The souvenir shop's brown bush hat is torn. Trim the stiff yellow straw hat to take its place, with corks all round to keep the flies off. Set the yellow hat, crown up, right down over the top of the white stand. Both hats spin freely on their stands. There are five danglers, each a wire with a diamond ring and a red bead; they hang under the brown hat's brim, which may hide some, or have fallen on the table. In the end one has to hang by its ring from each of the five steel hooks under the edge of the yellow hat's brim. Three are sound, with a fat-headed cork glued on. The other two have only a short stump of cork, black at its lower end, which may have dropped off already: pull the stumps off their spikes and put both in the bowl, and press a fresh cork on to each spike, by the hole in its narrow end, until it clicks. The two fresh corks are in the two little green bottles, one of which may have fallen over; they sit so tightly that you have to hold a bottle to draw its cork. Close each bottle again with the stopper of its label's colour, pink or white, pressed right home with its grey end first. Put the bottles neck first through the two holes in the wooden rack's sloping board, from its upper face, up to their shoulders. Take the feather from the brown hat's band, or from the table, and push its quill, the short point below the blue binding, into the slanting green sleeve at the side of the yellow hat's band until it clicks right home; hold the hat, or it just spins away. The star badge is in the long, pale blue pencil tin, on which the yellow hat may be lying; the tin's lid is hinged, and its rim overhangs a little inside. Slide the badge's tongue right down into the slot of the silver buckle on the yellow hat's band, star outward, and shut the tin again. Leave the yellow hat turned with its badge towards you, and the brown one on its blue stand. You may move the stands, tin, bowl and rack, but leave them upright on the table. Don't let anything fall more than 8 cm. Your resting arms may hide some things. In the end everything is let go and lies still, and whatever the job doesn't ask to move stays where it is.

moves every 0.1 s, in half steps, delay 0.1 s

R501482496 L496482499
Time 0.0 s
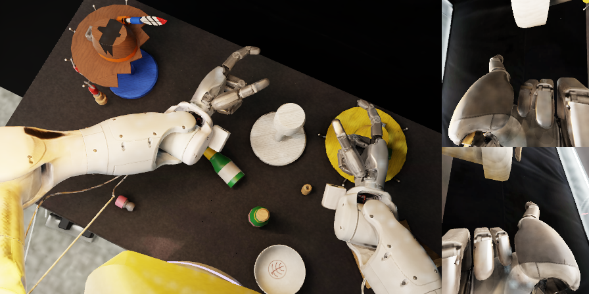C577 R561693306441488580439442447095e591650186 L519691328597487518491553584097e410655270

R504464492 L492464496
R508436487 L486438496
R509414482 L481418494
R514412480501500496500 L473410494503500501500
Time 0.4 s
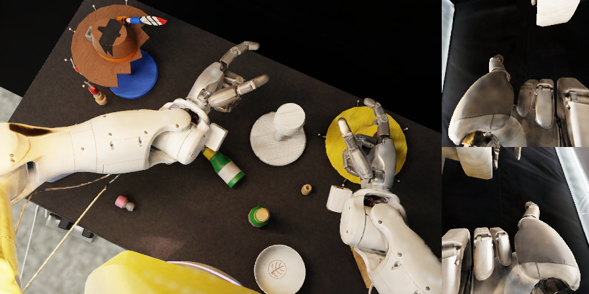C577 R562680303441488580439441447095e594644181 L516679326597487518492553584097e403649270

R520416478502500493500 L468410494503500503500
R534430476504498482500 L454418496510500509500e444454485
R542446473505496471500 L442424498515500514500e440452478
R558470466505496454500 L418434502525500523500
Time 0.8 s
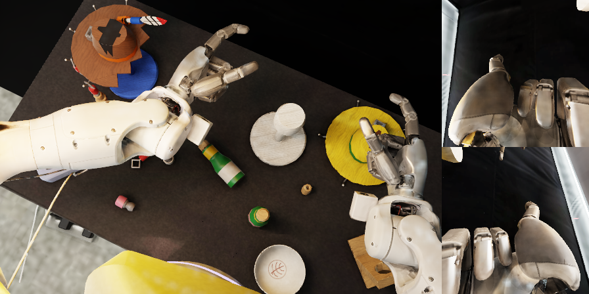C577 R567666299439493579434449445095e598636174 L509663325598491517490549587097e393639268

R573486460509494438500 L399440502534502531500
R574496464507494441500 L387444504537502534500
R568500469507494447500 L384448506538502536500
R547500478506496462500 L396454506534500531500
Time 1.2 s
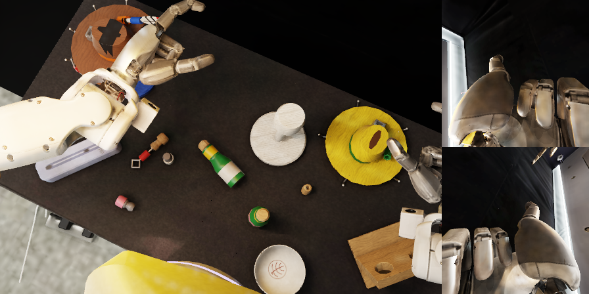C577 R584663290438518576422488439095e600630164 L484649326598513515483518597097e376627255

R529500486504498475500 L408460504531500528500
R512500492501498489500 L436472503522500520500
R503498497 L456480502513500513500
L481490500506500506500
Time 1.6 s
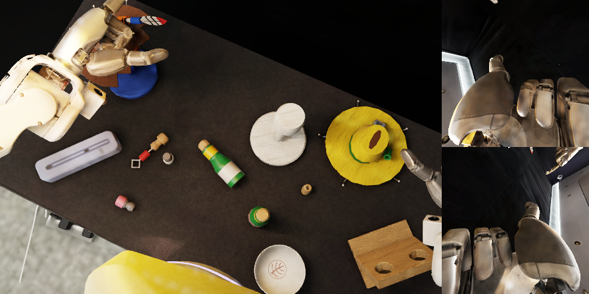C577 R588662288439524576422498438095e600629161 L470643326595524517482499598097e368622244

L494498500
L500500500
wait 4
R501516504497494491500
R503530508492490482500
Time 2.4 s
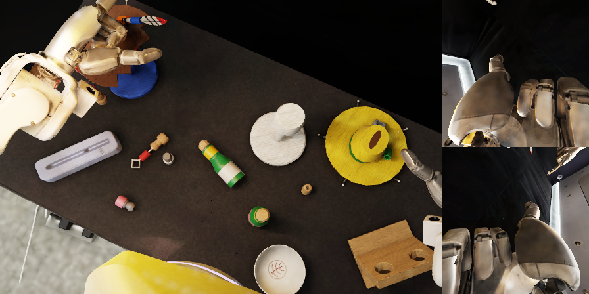C577 R588663288439525575422498437095e600629162 L468642327595526518482497598097e367621243

R504552513483482468500
R508570516477474457500
R509582520472470448500
R508590523468468443500
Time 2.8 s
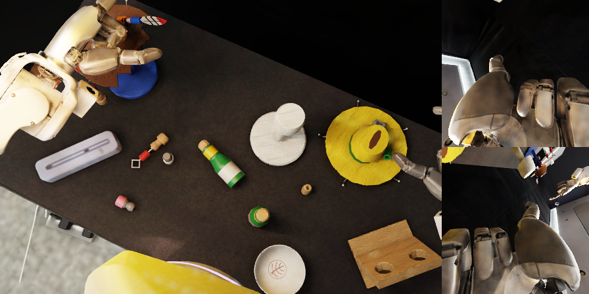C577 R590675291439552559434508425095e599628170 L468642327595526518482497598097e367621243

R506592525468466443500
R506592523471466444500
R506592523470466443500
R504592524468466443500
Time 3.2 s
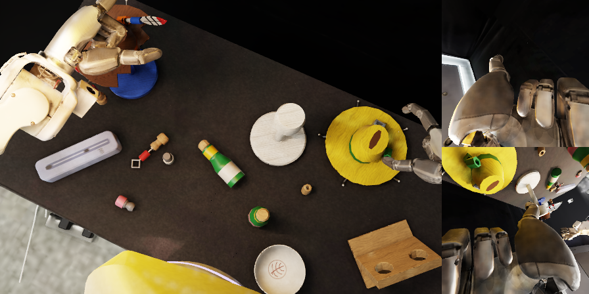C577 R592695297459587529460512409095e596626187 L468642327595526518482497598097e367621243

R501584523472468448500
R503576520476472453500
R501554515483480468500
R497534510487488481500
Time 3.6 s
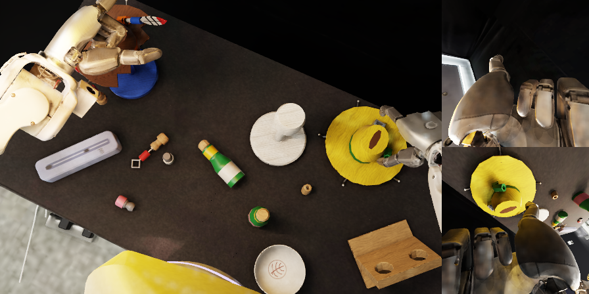C577 R593712302491599505483503401095e587627204 L468642327595526518482497598097e367621243

R499516503492494490500
R496504501
hold
hold
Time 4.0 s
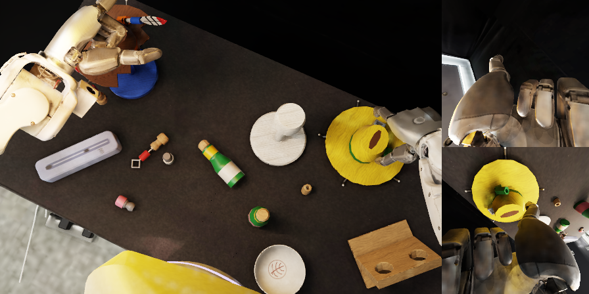C577 R593715303497600500487500401095e584629209 L468642327595526518482497598097e367621243

hold
R497514499
R497526499502500499500
R496532501
R498534501
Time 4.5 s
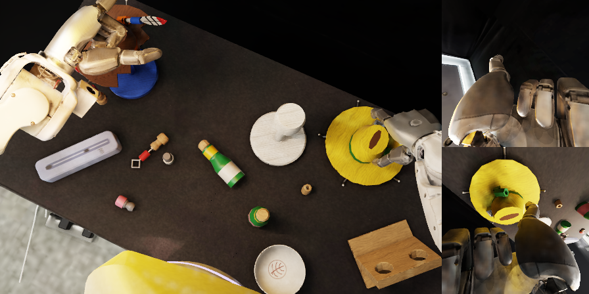C577 R593719303498600501487501401095e583631209 L468642327595526518482497598097e367621243

R498530501
R500524500
R498512501500500500460
R498504501500500500460
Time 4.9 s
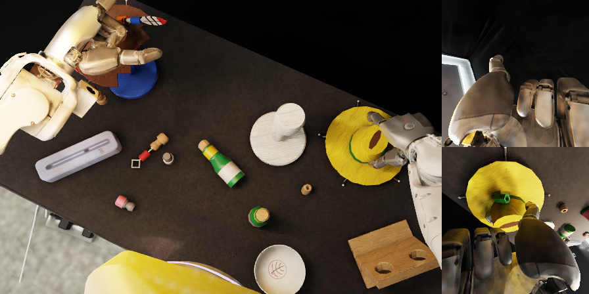C577 R592724302498600501487500401088e581635211 L468642327595526518482497598097e367621243

R500500500500500500460
R500500500500500500460
R500500500500500500460
hold
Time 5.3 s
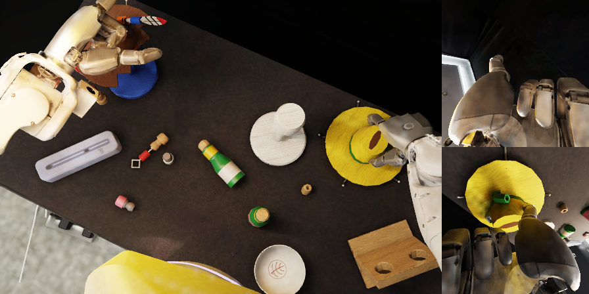C577 R592724303498600501487500401081e582633210 L468642327595526518482497598097e367621243

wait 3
R500480500
R500460500
R499438504
R493428504
R479408511501502504490
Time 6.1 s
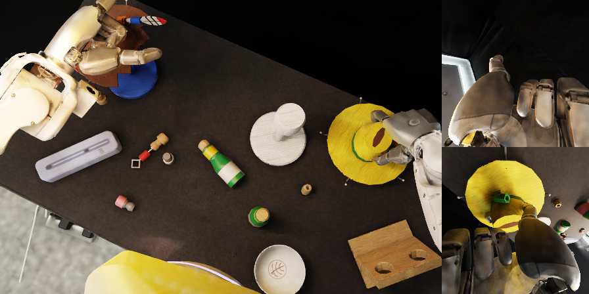C577 R591715302498600500488500401081e584628209 L468642327595526518482497598097e367621243

R467390513500502506490
R461378515502502506490
R457374517502502506490
R453380516499502504490
